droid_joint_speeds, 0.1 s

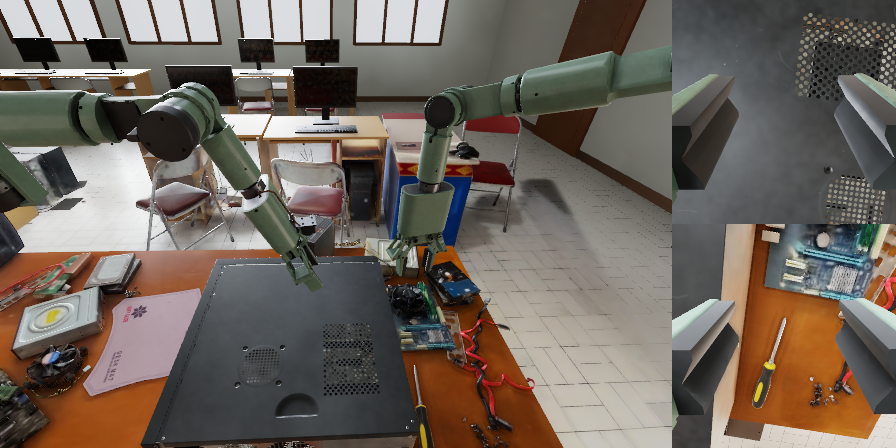R joints 24 78 -36 -59 134 71 34, 623 -175 258, -1 0 -100, 24 -97 0, 49. L joints -13 65 -8 -99 -100 67 -11, 537 39 320, 7 -41 -91, -98 -18 0, 49. Torso joints 597. Base. Head 0 34. Camera 97 0 726, 83 -1 -56, 0 -100 1

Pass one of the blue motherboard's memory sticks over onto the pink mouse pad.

[0.00, 0.00, 0.00, 0.00, 0.00, 0.00, 0.00, 0.33, 0.00, 0.00, 0.00, 0.00, 0.00, 0.00, 0.00, 0.33, 0.000, 0.049, 0.007, -0.04, 0.00, 0.00]
